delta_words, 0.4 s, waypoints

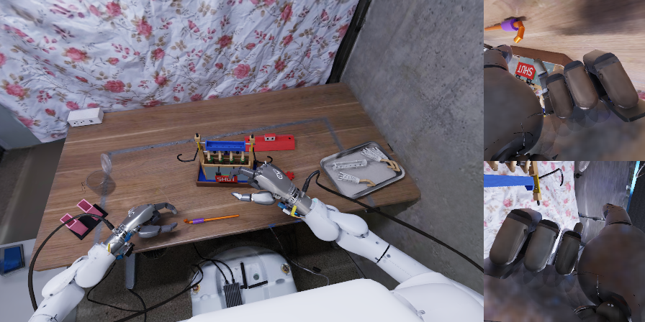R -23 619 337, -92 38 10, 15 58 -80, 36, tips -47 -133 237, -47 -181 242, -20 -140 138, -1 -141 133, 16 -150 128. L -238 818 311, 70 70 11, -15 1 99, 31, tips -85 142 213, -85 187 218, -43 153 124, -25 150 119, -9 162 112. Camera 878, 0 83 57, 100 0 0

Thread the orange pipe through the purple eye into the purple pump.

R right 0 close 1t500500500i500500500m500500500r500500500 L right 36 down 37 away 8 tipnear 1 close 1
